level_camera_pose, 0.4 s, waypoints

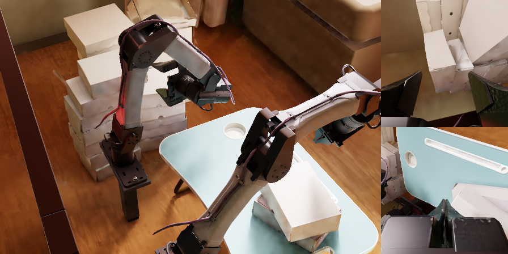R 329 897 894, -10 84 53, 55 49 -67, 0. L -100 947 1211, -54 19 82, 10 98 -16, 86. Camera 1341, 0 69 72, 100 0 0
R582724473490584553555549433000 L475737553446519582510598484086

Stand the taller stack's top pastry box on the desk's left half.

L461737558440516579509599487087
